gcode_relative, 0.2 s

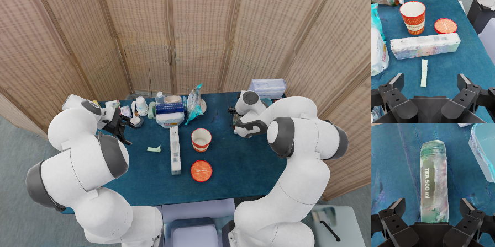R 640 -266 88, 36 -8 -93, -23 -97 0, 85. L 418 314 214, -5 -67 -74, -100 8 0, 85. Camera -97 38 1141, 54 1 -84, 2 -100 0

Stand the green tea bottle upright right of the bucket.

T1 G91 G1 X2.7 Y-3.1 Z-4.5 A-0.1 B-0.1 C-0.1 S85.0
